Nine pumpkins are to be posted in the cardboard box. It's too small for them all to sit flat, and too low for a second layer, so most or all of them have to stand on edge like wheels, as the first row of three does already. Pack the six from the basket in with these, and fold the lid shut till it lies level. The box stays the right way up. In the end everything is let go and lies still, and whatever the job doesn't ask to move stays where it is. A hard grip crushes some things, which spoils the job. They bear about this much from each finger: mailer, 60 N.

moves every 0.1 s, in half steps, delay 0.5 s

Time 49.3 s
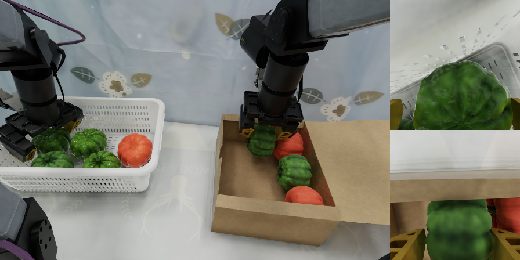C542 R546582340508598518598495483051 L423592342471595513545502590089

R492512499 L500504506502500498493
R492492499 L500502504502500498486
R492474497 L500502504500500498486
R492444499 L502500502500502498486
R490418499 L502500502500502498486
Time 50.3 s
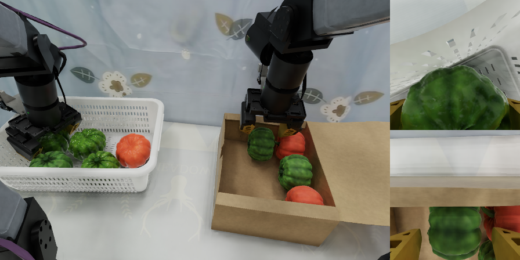C542 R547579342508598520599495484058 L422593344470594515545500589073

R467468458502496530500 L510414501501500492490
R465474454502496532505 L524408492501500486490
R463480453500498534505 L535408481498500478490
R458476451501498538500 L544400477496500472490
R463476461502498534500 L539414479498500478490
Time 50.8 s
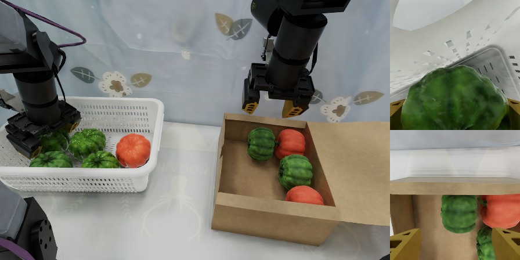C542 R545567342504597523599500485058 L423591344471595514545500589072

R461474463503498536500 L554420474498500474490
R459474461503500538500 L570428465496500470490
R455470457503500542500 L586422464496498466490
R462474469505500536500 L570430471500498474490
R458470471507500538506 L584444470500498474490
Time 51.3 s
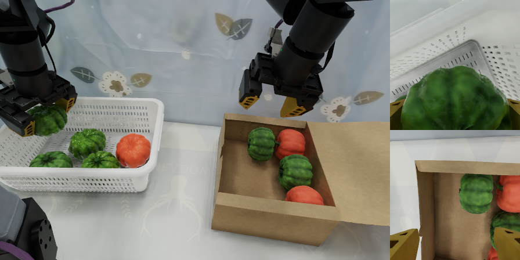C542 R541562336489596525598515488062 L425577346479597515545496589072

R456470473507500542506 L594456465498498472490
R452464469509498545500 L610458464498498470490
R456466479509498539500 L588460470500498474490
R455462481511498539500 L588462468500496474490
R452462479511498541500 L590464465500494474490
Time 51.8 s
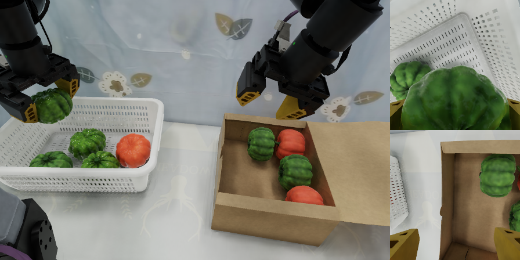C542 R536557330474593526595530489064 L433568343492599513544492589072

R448460474511498545500 L606466462500496470490
R454462479511498541500 L586470464498496474490
R450460479511496541506 L585476458496496474490
R448458478511496543506 L589480456492494473490
R446454472511494547500 L605478452492496471490
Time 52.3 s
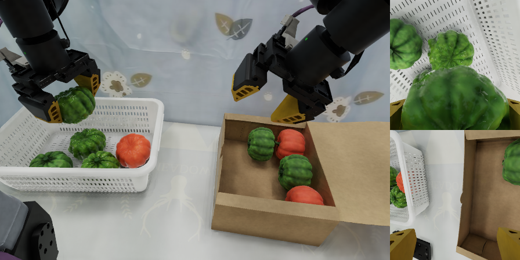C542 R532553325459587527589545490068 L447565341504599512544487589072

R450458476511494541500 L583478460494496474490
R459464485510492531500 L583478460496494474490
R465476492508492524500 L587478462496494472490
R472482496507492518500 L603474460498496470490
R473486494507492516500 L582474470500496474490
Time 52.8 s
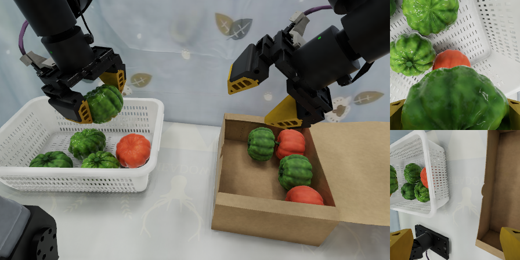C542 R528549321446578531580559490073 L463563338517598512543482588072

R475486494507492516500 L582474474500494472490
R480486495507494514500 L586474474498494470490
R486484501507496510500 L598472469498496468490
R490488503506498506500 L582472472500496472490
R496494502 L570472475500496474490
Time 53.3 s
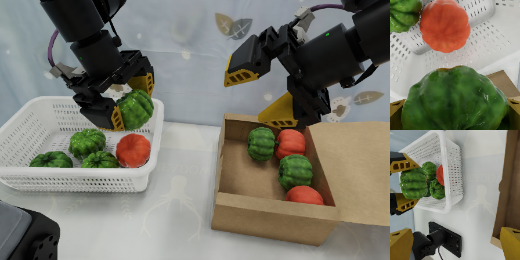C542 R525546319439572533574567491073 L478563332528596508541480589072

L563472479500494476490
L561472478500496476490
R502504500 L555474478500498478490
R502504500 L547474479501498480490
R502504500 L541472481501500480490
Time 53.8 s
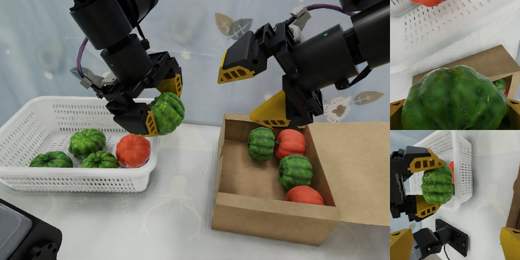C542 R522544319433567532570572495073 L492562329538592507538477590072

L539474481501500482490
L537474479501500482490
L535474479501502484490
L535474479501502484490
L529474480501502484490
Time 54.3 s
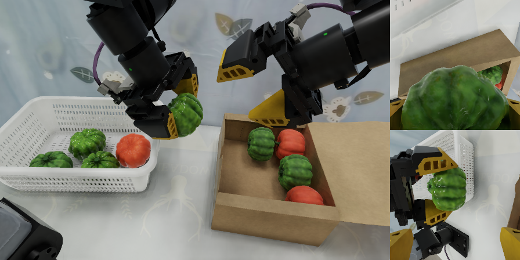C542 R521544319433567533569572496073 L500562328544589508535475590072

L523474480501502486490
L519476481499502488490
L517476481501502488490
L517476481501504488490
L515476483501504488490
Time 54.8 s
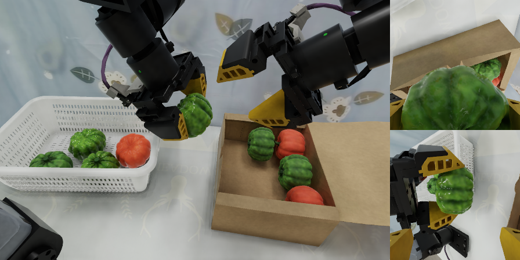C542 R521544319433567533569572496073 L504562327547588508533474591072

L513478485501502490490
L507486489500502494490
L506496496
L502500498
hold
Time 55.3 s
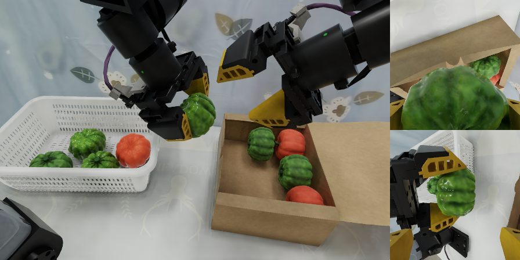C542 R522544319433567533569572496073 L505561327549587508532473591072

hold
R478520508
R457538517
R446548526
R449542538
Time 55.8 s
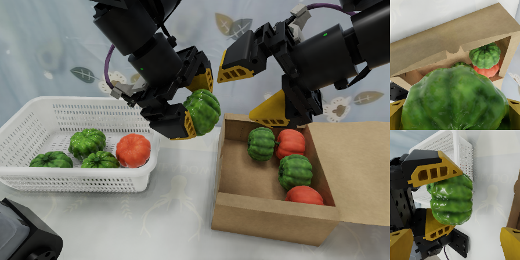C542 R522544319433567533570572496073 L507558325553584508532471590072

R457532543504506504500
R469516538506506506500
R478506534506506504500
R486500525506504504500
R487498521506502504500
R489496519506502504493
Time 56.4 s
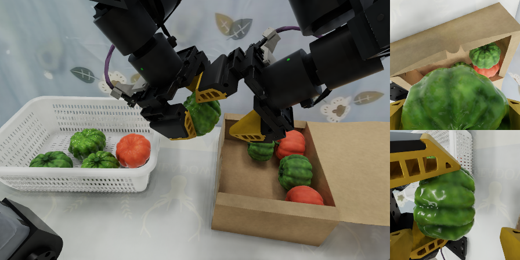C542 R514553319434569529571570495073 L507558325553584508532471590072

R489496519506502504493
R491496517504502502486
R495498514504502502486
R497502510502500500486
R503506508498502498486
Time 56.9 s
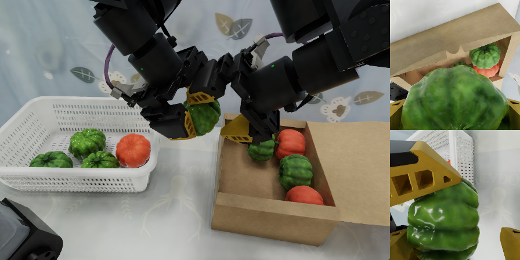C542 R512555321434568531570571494072 L507558325553585508532471590072

R504506506498502498486 L500500500500500500523
R504504504498502498486 L500500500500500500523
R504500502500500498486 L500498500500500498516
R502492498500500500493
R519484489498500494493 L478480500498498502500
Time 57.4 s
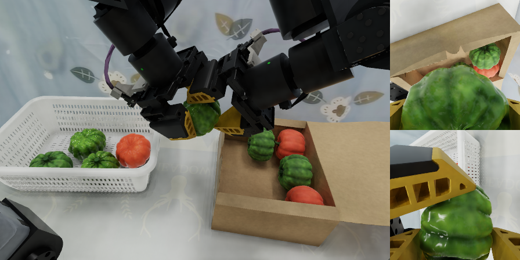C542 R510554322432566532569573497054 L506559325552585508532471590072

R539476479493500486493 L454460501498496506500
R546470475493498482490 L444448502499494508500
R552478468490496471490 L431472511495486518500
R553498458485494461490 L425508511490482529500
R557516452478494451490 L415538514487476541500
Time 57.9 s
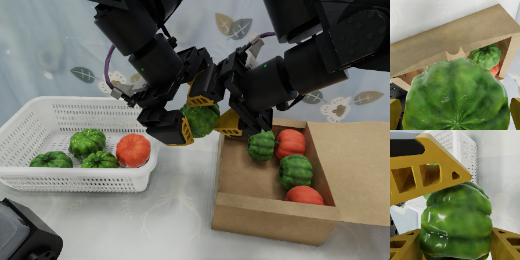C542 R510555323433567532570571496052 L506559325552585508532472590092

R561532450474494446490 L409552523487472547500
R563540449470494444490 L406556529488470551500
R562540445470492442490 L404554531488468551500
R547526453479490457490 L425538523491474539500
R545520457479490459490 L427534521493476537500
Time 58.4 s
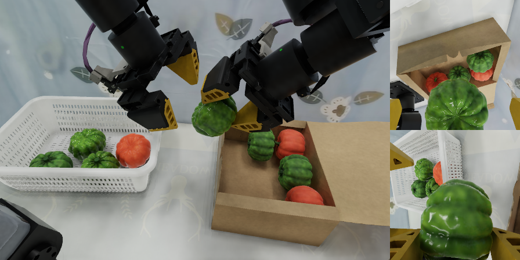C542 R517552321443577529578561490052 L498554327547588509528476593092

R543518459481492463490 L431530519492476535500
R541516461481492463490 L429532519491476537500
R532510466484492471490 L443526512492480531500
R530506466484492475490 L447520510494482529500
R528504470486494477490 L448514508496482524500
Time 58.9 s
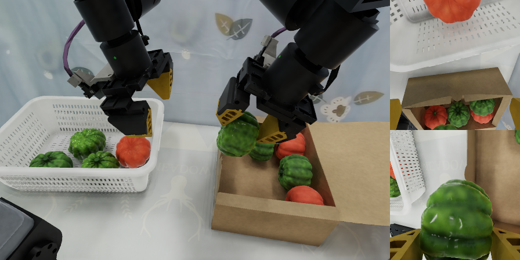C542 R526558316467593517592535483052 L487562331525597506519489597092

R528504468486492477490 L448516508494482525500
R526504470486492479490 L450516508494484525500
R524502470486494479490 L454516505494486523500
R522502470487494481490 L454514505494486523500
R522500470487494481490 L454512505494486523500
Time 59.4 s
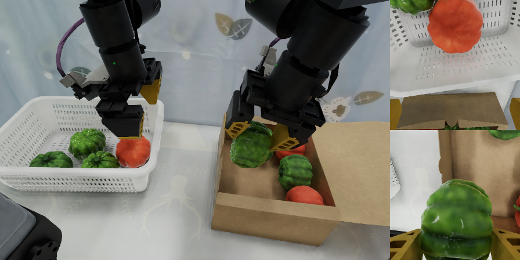C542 R530560313481598510596520482052 L481566333513599505512493599092

R522500472487494483490 L456512505494486523500
R520498474489494485490 L460508503495488518500
R516496475489494487490 L464502501495490516500
R514494477491494489490 L468500500497492514500
R512494477491496491490 L470500498497492514500
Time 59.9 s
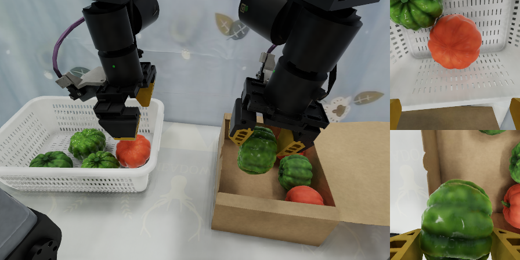C542 R533562312490599507598511482052 L477569335506600504508496600092

R512494477491496491490 L472500498495492512500
R512494477491496493490 L472500498495492512500
R511494479491496493490 L476500498497494510500
R511498483492498495490 L484502495497496508500
R507500487494498496490 L490500495
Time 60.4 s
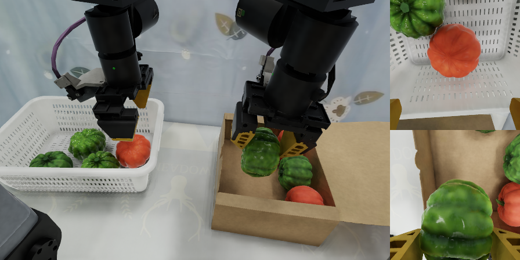C542 R534562311493600505598508483052 L476570335502600503506497600092

R505500492 L496500496
R502500496
hold
hold
hold
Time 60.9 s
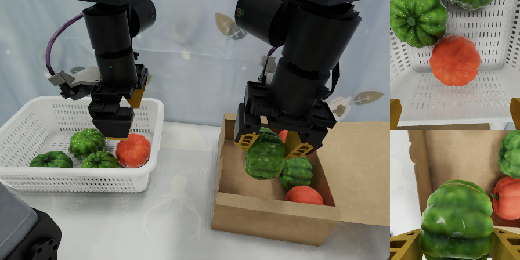C542 R535561309496600502599504483052 L473570335497600502503498600092

R502528494 L502522502
R505558486 L504544504
R506584477502498500490 L504564504
R501588488506498504490 L504586504
R492578505513500507490 L507596508
R489554515513502509490 L507574514508500497500
R495544514515502509490 L509566517510500495500
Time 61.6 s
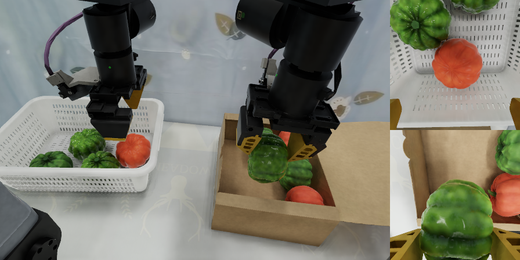C542 R536563307498600499599502484052 L472570335496600501502499600092

R505540510513502509490 L509560519512502495500
R514534503511502507490 L507556512508502495500
R518522503511502507490 L507550508506502498500
R513512509511502507490 L507532510506502498500
R509510509511502507490 L505524508506502498500
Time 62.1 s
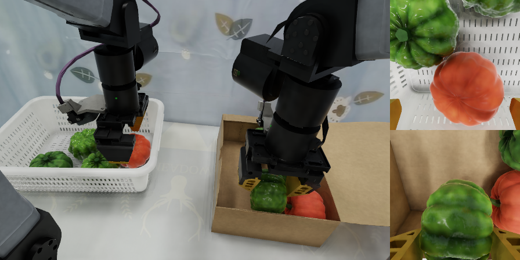C542 R538578303500600496599499485052 L472584333495600497502503600092

R505508508508502505514 L504518504
R502508506506502506508 L502518500
R500504506506504506500 L502516496502502498493
R498502506506504504500 L502516496502502498493
R498484506506504504500 L502514494502502498486
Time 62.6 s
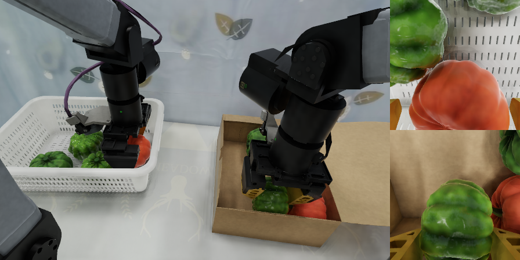C542 R540582302499600498599501486052 L472591335496600499502501600092

R496466506504504504500 L502514496502502498486
R496438506504502504500 L502508496502502498486
R498412504 L504502502502502498486
R502406498 L504500502502500498486
R500424494503504510500 L504470502502502496486
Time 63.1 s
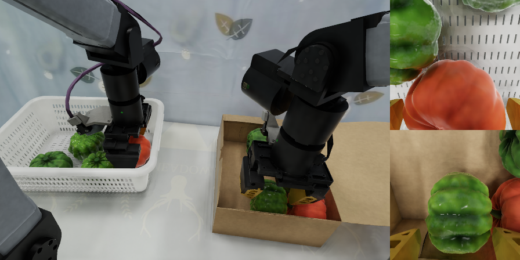C542 R541582302498600499599502487059 L472592336496600500502500600084

R494444494503504518500 L506440502502502496486
R488458499506504524500 L506416502504502494493
R478456508508502531505 L512390499503504486493
R469454514511500535505 L515380491503508480493
R465452521515500537500 L517384481498510476490
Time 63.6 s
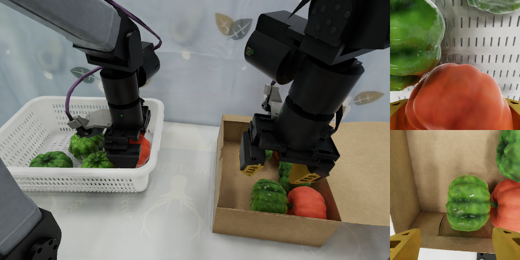C542 R539570306495600504599505487059 L472593335496600500502500600072

R458446527519500543500 L532394470496512470490
R452442534522500549500 L545398463495516462490
R454444535523500544500 L546416465496514466490
R449438540526500548505 L559424462499516460490
R445432544530500552505 L573432461501516456490
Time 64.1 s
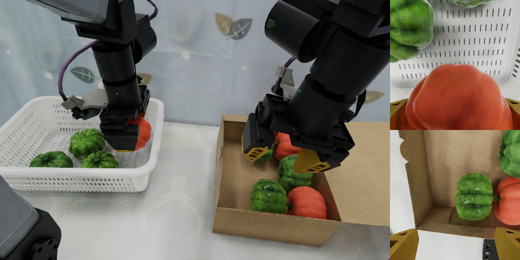C542 R538564306485599507598516485063 L473580338501600505503495600071

R441424550532500558505 L591438457502520450490
R439420550534500560500 L601442455504520446490
R451440540525500546500 L580456464503516458490
R452446535523500544500 L576462468503514460490
R456452533519500543500 L573462477505512460490
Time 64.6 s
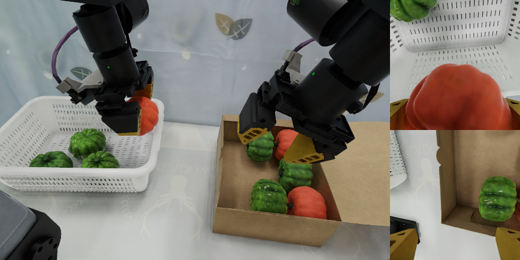C542 R533558309466593514592536485067 L480568335518598504508494600071

R460450533519502543500 L576462474505512460490
R468454528517502535500 L561462482506510466490
R475462520514500527500 L555462484506508470490
R481472515512500521500 L549464486506506471490
R485478511509500517500 L549464484506508471490
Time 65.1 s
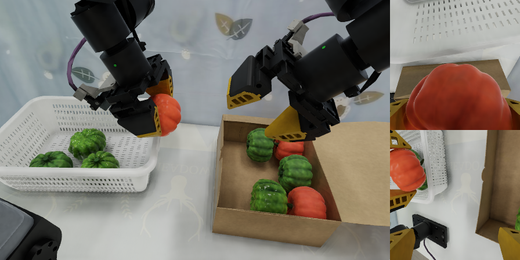C542 R526550314446580526581558492070 L491564329539592502515491599071

R487480511507500516500 L545464485506508473490
R489480511507500516500 L543464487506508475490
R491482511507500512500 L541464487504506476490
R493486509507500508500 L539464485504506476490
R494490506504500506500 L537464485504506476490
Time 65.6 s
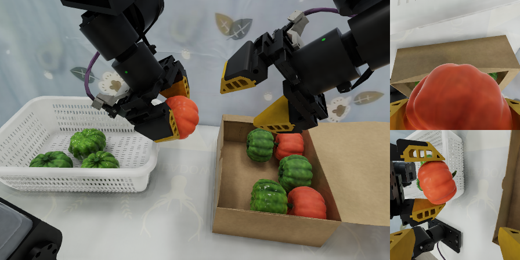C542 R523547317438572530574567494070 L499563327551586501517488598071

R496496504 L533466486505506480490
L527466488505506482490
L523466490505506484490
L521468490505506486490
L519470489503506486490
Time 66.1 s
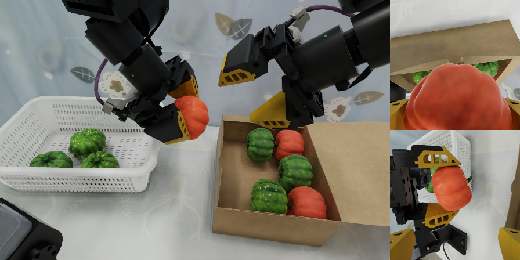C542 R522544318433568532570571495070 L503563326557582501518486597071

L519470491503506486490
L515472491503504488490
L512480495503502492490
L506488500
L502496502
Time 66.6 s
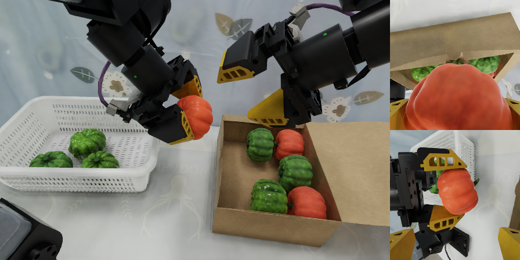C542 R521544318432566532569572496070 L505562326560580501518485597071

hold
hold
hold
R478520506500500498506
R457538515500500498506
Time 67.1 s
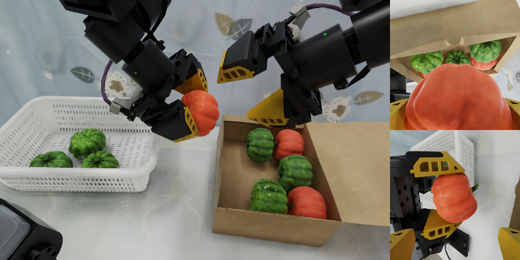C542 R521544318432566532569572496070 L507559324564577501519483597071

R438552525
R438546531
R449536538506506500500
R464518535508506501500
R474508530508506501500
R483504521506504502500
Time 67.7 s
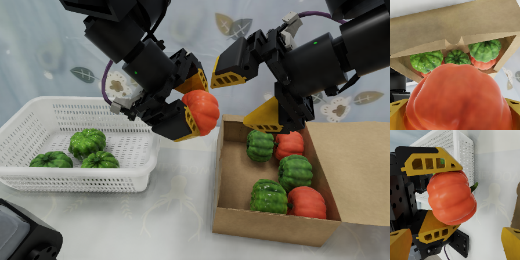C542 R518548318432567530569572496076 L507559324564577501519482597071

R487502515
R491506509504500498493
R490506507502500498493
R492506505502500498486
R492506505502500498486
